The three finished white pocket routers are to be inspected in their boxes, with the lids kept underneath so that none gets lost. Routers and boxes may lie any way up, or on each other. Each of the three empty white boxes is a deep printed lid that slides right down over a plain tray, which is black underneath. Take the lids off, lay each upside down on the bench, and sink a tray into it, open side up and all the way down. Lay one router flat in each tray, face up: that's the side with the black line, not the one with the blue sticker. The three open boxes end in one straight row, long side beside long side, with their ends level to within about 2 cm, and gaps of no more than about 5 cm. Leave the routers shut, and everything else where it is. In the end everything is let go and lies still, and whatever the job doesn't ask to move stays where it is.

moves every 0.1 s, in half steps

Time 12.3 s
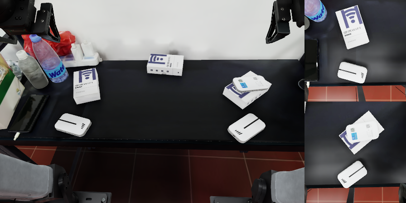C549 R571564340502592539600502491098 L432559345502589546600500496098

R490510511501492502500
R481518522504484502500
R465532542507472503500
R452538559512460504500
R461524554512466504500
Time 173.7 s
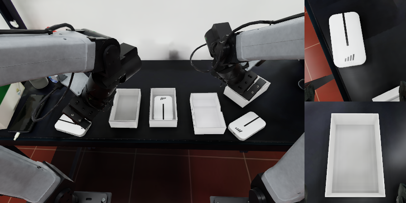C549 R566616362552578535556499417097 L450608333448583522542503591086

R521490503504504488500 L438512504500478504500
R521490503504504488500 L446516504498482504500
R520490501502504489500 L457522504498488504500
R520490501502504489500 L473528503497496502500
R520490501501504487500 L481530503
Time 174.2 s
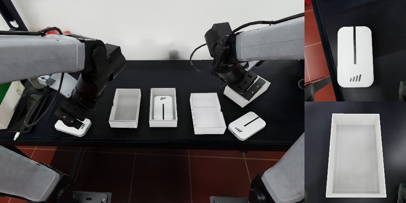C549 R566616362552578536557500418097 L442612334446583516531502595086

R520490501501504487500 L485526503
R520490501502506489500 L488520503497500502500
R520490501502506489500 L488516500
R520490501502504489500 L490516499
R520490501502504489500 L489516498
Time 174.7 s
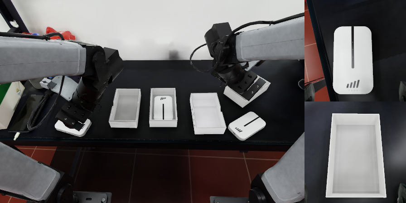C549 R566616362552578536557500418097 L441615336446583516531502595086

R520490501502504489500 L491518497498500501500
R520490501502506489500 L491514497
R520490501502504489500 L492510495
R520490501502504489500 L492504495
R520490501502506489500 L491504494
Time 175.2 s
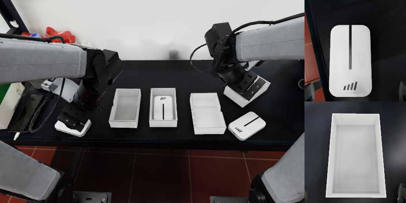C549 R566616362552578536557500418097 L441617336446583517530500595086

R520490501502506489500 L492502491495502503500
R520490501502504489500 L492502491493502504500
R520490501502504489500 L492502491493502504500
R520490501502506489500 L492502491493502504500
R520490501502506489500 L492502491495502503500
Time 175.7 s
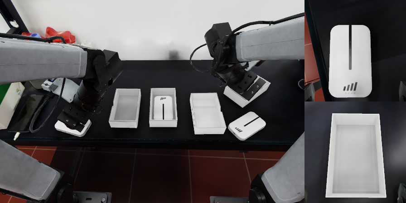C549 R566616362552578536557500418097 L441617336446583517530500595086

R520490501502506489500 L492500491495502503500
R520490501502504489500 L492500491
R520488501502504489500 L492500491495502503500
R517490501502504489500 L492500491495502503500
R516490502502504489500 L492500491495502503500
R516490502503504491500 L492500491
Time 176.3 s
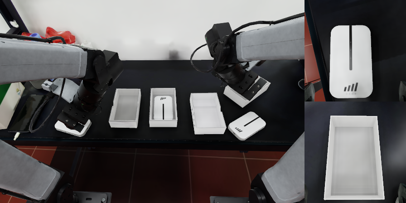C549 R567616362554577535556499417097 L441617336446582516531501595086

R514492503502504492500 L493500493
R513492501502504492500 L496498493
R513492501502502492500 L497498495
R514490503502502492500 L497498495
R513490501503504491500 L498498497
R513490501503504491500 L500498496
R513490501502504492500 L500498496
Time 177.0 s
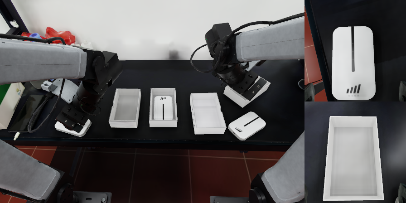C549 R567616362554577535556498417097 L440618336445582516531503595086

R513492501503502493500 L500498496
R511492502503502493500 L500498496
R511490502503502493500 L500498496
R513492501503502493500 L500498496
R511492502503502493500
R511492502503502493500
R513492501503502493500
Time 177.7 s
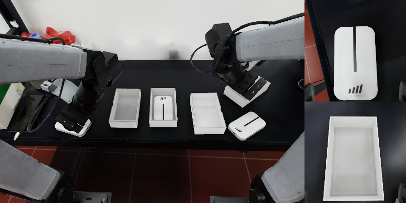C549 R567616362554576535556499417097 L440618335445582515531504595086

R511492502503502493500
R513492501503502493500
R513492501503502493500
R513492501503502493500
R512492500502502492500
R513496501503502493500 L498506501
R511500502501502494500 L498512501
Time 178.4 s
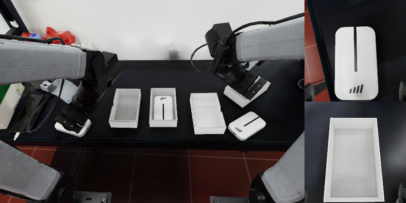C549 R567616362554576535556499417097 L440618335445582515531504595086

R518506505502504492500 L498526504502498499500
R522510508502504489500 L499538510
R524516508501504487500 L499550513505498497500
R525520510501502487500 L499558513
R524518511502502489500 L500554514505500497500
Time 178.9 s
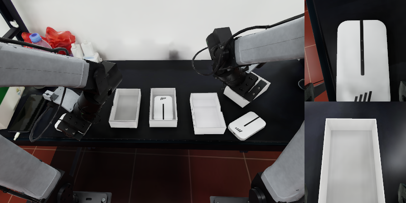C549 R570620363557575535555497416097 L439625333445582514530504595086

R523518514503502491500 L501548516505500497500
R519520514503502493500 L504538517505500497500
R516522514502500496500 L503532515
R515522512 L504524514
R514524510503500498500 L502518511
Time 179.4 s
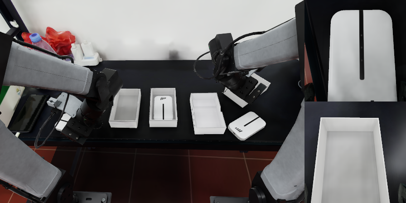C549 R572624365558574534554496416097 L438631334445582515530502595086

R512524511 L502514511
R512524511 L502512506
R511520510 L502510506499502498494
R508516509 L500510504499502498494
R504510507 L502508506500502500488
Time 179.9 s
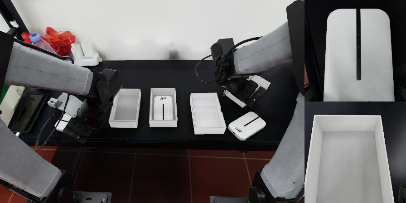C549 R574628366559573535554496416097 L439631335446582516530501595078

R503506505 L499506506500502500488
R502504503 L500506504500502500488
R501504502 L500506504499502498488
R501504502 L502488511501502497488
R500504500 L505470516501502497492
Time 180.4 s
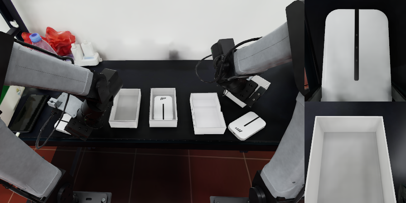C549 R575628366559573535554497416097 L438631335445582516530501595063

R500504500498498501494 L510446515502506499494
R500504500498498501494 L514426517503510498494
R500504500498498501488 L521424515502520499504
R502502499498500501488 L524430511498530501500
R502502499500500500488 L530448507498544504500
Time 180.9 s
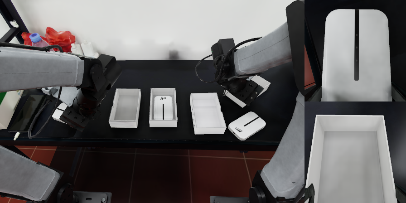C549 R574629366558573535555497416082 L441619336448582523537498593063

R502502499500500500490 L533462507499552506500
R500480507503500501492 L539468513499558503500
R500458514506500501494 L543472515498560504500
R500432514506500501494 L547474522501560502500
R500406512507500500504 L552474526502562499500
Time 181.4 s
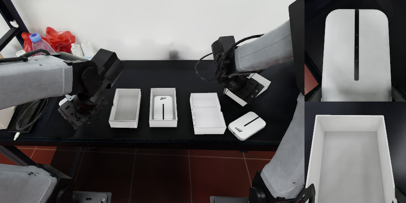C549 R574626367558574535555497416081 L446613336456581538566500575063

R497388507507498500500 L555476526503564498500
R496388498504496500500 L557474530506564498500
R487420473495484496500 L561476532506566498500
R478450450487474494500 L562478534508566497500
R467468441485462491500 L562480536509566496500
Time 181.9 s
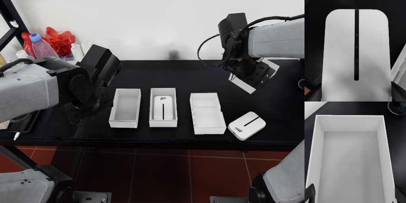C549 R573610364556573540560497420081 L451610337471581551588501548063

R455476441485452491500 L563480538512566497500
R449478443485446491500 L565480539512566497500
R449476440485444491500 L568478542514566496500
R449478440485444491500 L569486541510564494500
R448480438485444491500 L568494542509560492500
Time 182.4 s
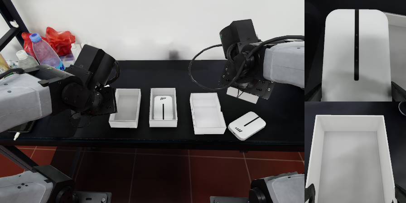C549 R565606351545574549582488444081 L457610338489582557599503514063

R447482439485442491500 L563504543505548492500
R448484438485442491500 L557510544500536493500
R448486438485442491500 L547510539500524493500
R448486438484442489500 L537500536503516493500
R450498444485448491500 L533482536510512489500
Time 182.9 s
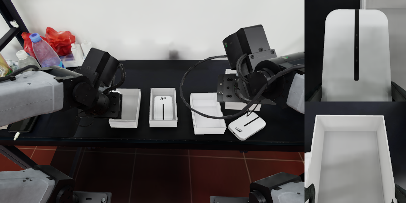C549 R557602340532576557594481473081 L460616339495586550600507499063

R451508450485454491500 L531476537513510487500
R468514466488468493500 L531472537515508486500
R473520484493480497500 L531470537516506487500
R479522497498490501500 L531470537516506487500
R476522503500492504500 L529470538516506487500
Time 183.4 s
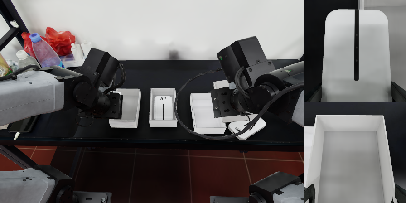C549 R552606333524580556597475494081 L461617339495587549600507497063

R476514511504494507500 L529470538516506487500
R476506515507496507500 L529472538516506487500
R479500516510496508500 L529470538516506487500
R481502515509498506500 L529470538516506487500
R482504512508498505500 L531472537516506487500
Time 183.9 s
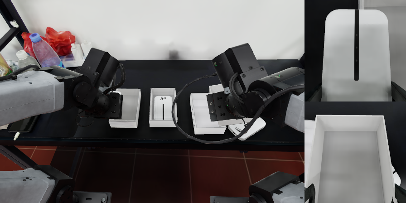C549 R550609334523580555597475496081 L461617339495587549600507497063

R482506512506498506500 L528472537516506487500
R486504511506500506500 L528472537516506487500
R490498511508500505500 L530472535516506487500
R490492511509500506500 L530472535516506487500
R490490511509500506500 L530472535516506487500
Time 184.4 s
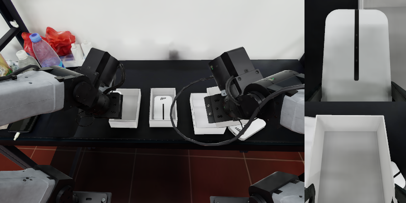C549 R549611334522580555597475498081 L461617339495587550600507497063

R492490510508500505500 L528472537516506487500
R491490508508500505500 L528472537516506487500
R491490508506500506500 L526474533514504489500
R491490508506500506500 L525474531512504490500
R491490508508500505500 L524476530512504490500
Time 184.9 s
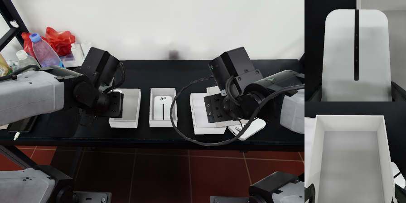C549 R549611334522580555597475498081 L461616340496586551600506497063

R491490508508502505500 L524476530512504490500
R491490508508502505500 L524476530512504490500
R491490508508502505500 L524476530512504490500
R494490509508502505500 L524476530512504490500
R494490509508502505500 L522476526511504491500
R495492508505502504500 L516482521507502493500
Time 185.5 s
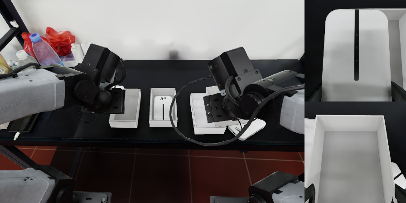C549 R548611334521580556597476497081 L463614343500584554600503496063

R495492508505500504500 L509490511504502495500
R497492507505500504500 L503496505
R497492507505500504500
R494492506505500504500
R494492506505500504500
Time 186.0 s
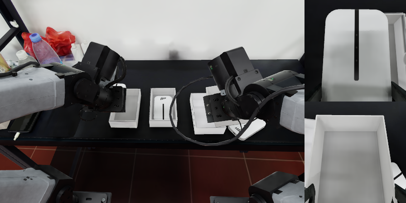C549 R548611334521580556597476497081 L464614343501584554600502495063

R494492506505500504500
R497492507505500504500
R497492507505500504500
R495492508505500504500
R494492506505500504500
R494492506505500504500
R494492506
R497492507505500504500
R490484511 L504502495494500502500
R484474515 L510506489488500503500
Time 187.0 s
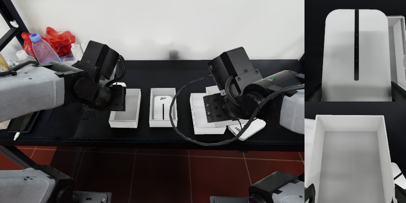C549 R548611334521580556597476497081 L465613344502584555600501495063

R470474519503498501500 L519508485473498503500
R460472523502498499500 L524516478460496504500
R459478522500498496500 L529520472453496504500
R465484520498502494500 L527524464448494505500
R475502513501502494500 L518532458454494506500
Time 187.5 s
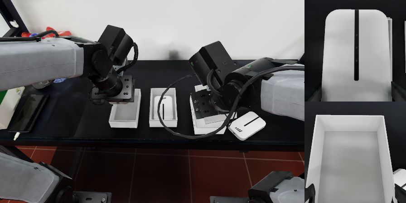C549 R540611337521582553596474503081 L471612347501592539600501496063

R485518510501504494500 L510540456461494506500
R494520506502504496500 L497554454471496507500
R499522506502504496500 L489564457475498506500
R502512506503504498500 L489560464483498506500
R502504506506504498500 L488558467484500505500
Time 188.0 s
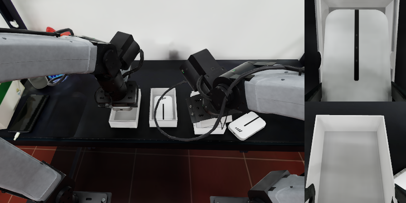C549 R539615337523583551596471503081 L472618344499596528600502497063

R500496507506502498500 L490544473489500505500
R502496506506502498500 L492532477491498504500
R500494504 L492526477491500504500
R500494504 L491526475489500505500
R502496503 L489526472489500505514
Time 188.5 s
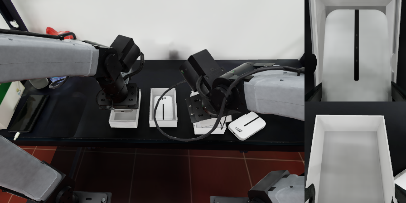C549 R539616338523582552596471503081 L472620345500596529600501497065

R502496503 L489526472489500505509
R502496503 L488526470488500508505
R500496504 L486528466485500507500
R500494504 L484528465485500507500
R500496504 L484528465485498507500
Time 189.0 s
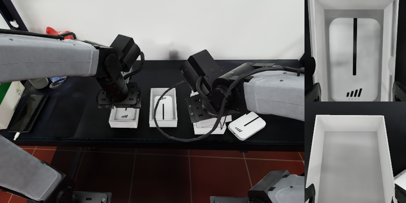C549 R539615338524582552596471503081 L473620345501595530600500497073

R501496502 L486528464485500507500
R501496502 L488512470488500508500
L491496475490500506500
L484476475492500505500
R501496502 L475460476492500505500
L447460465493500507526
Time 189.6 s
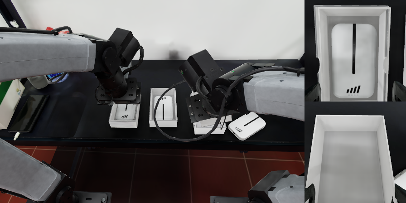C549 R539615338524582552595470502081 L472614346501595532600500497078

L421470455492502510526
L420486449488502510514
L419496448489506509500
L417502449489508509500
L409498451491508508500
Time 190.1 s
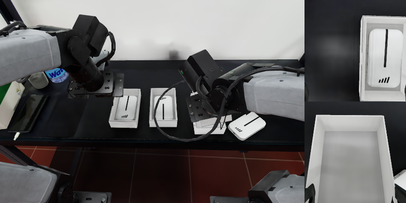C549 R539615338525581553595470502081 L457605346499592539600501500097

L439504456490508506500
L446500461491510504500
L447500465492512503500
L436492467496510500500
L447490470496510500500
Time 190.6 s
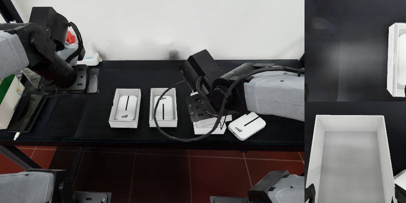C549 R539615338524581553595470502081 L442599345497589545600503501097

L464494473496514500500
L474498479494514499500
L478496481496512498500
L484494482498510497500
L491496482497510495500
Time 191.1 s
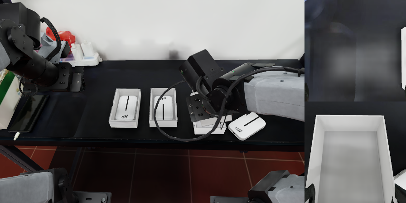C549 R539615338524581553595470502081 L435596345498588548600504498097

L495500482495508496500
L498502482495508496500
L503506482492506495500
L501506483494504494500
L501504483494504494500
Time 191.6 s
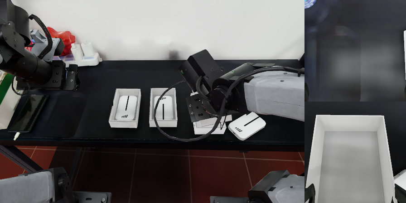C549 R539615338524581553595470502081 L431594345498587550600504497097

L498506482494504494500
L504506483494504494500
L508508483492504495500
L512510482492504495500
L512512482492504495500
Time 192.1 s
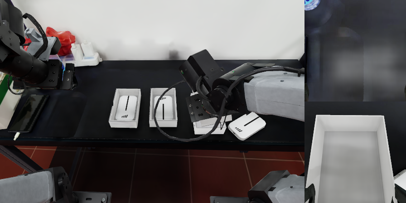C549 R539615338524581553595470502081 L430594345498586551600504497097

L512512482491504494500
L512512482491504494500
L511512481491502494500
L511514481491502494500
L511514481491502494500
L511514481491502494500
L511514481491502494500
L511514481491502494500
L511514481492502495500
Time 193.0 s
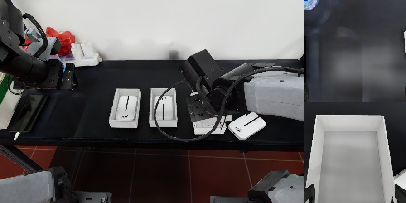C549 R539615338524581553595470502081 L430594345500586550600503496097

L510514482492502495500
L507512486493500497500
L507512488493500497500
L505512490493500497500
L505512490494500499500
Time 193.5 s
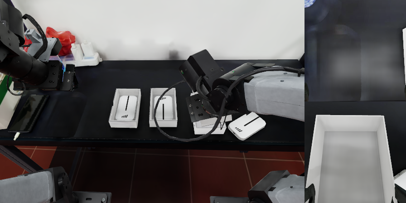C549 R539615338524581553595470502081 L431594344500587550600502496097

L506510491
L505510492
L503510491
L503510491
L505510492
L505510492
L505510492
R498502501501500502490 L505510492
R496502505 L505510492
R492504510504502502490 L503510491
R487506513507502503490 L502510492
R485510517508502505490 L501508494
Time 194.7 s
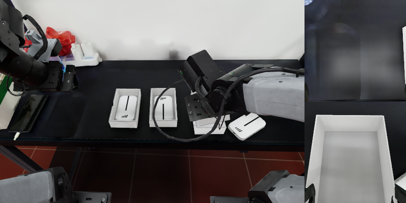C549 R538615339523581554596471501081 L431594344500587549600502495097

R486514519507502503490 L501508494
R489512519509504503490 L501508494
R489510519512502504490 L501508494
R491506515513502506490 L501508494
R493502514516502506490 L501508494
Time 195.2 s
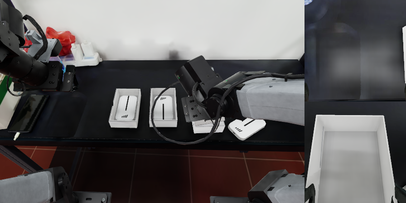C549 R536618341521578558597474500081 L431594344501587549600502495097

R492500517516504506490 L500508496
R492498517519504507490 L501506497
R492498517519504507490
R494500516517502508490
R491504513512502511490
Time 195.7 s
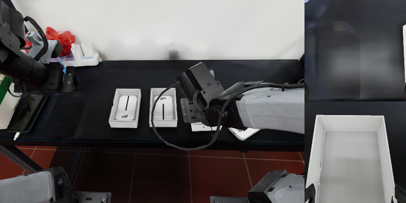C549 R535619342519574565597478497081 L431595343501588548600502496097

R487506513510500515490
R486508511507500519490
R486506511504500521490
R484504513503500524490
R484502513503500524490
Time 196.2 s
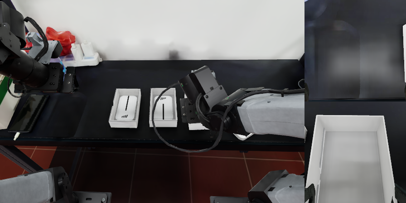C549 R533621343513573567599486496081 L431595343501588548600501496097

R485510510501500523490
R484512508499500520490
R484516508499500517490
R485518507500498514490
R490518506499498510490
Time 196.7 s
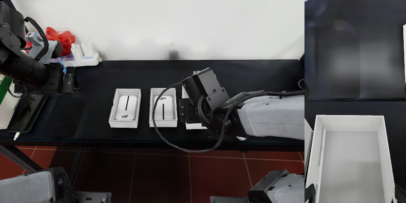C549 R532623344507574567600494496081 L431595343500588548600502496097

R493514507499500510490
R493508507500500507490
R494506506500500507490
R496506505499500506514
R496504505499500506513
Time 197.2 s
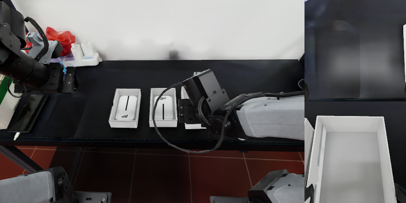C549 R531624344505574567600496497088 L431595343500588548600502496097

R498504504498500504510
R498506504
R499506503
R499506503
R497494509495500503500
R494484516493500504500
R492470522479498504500
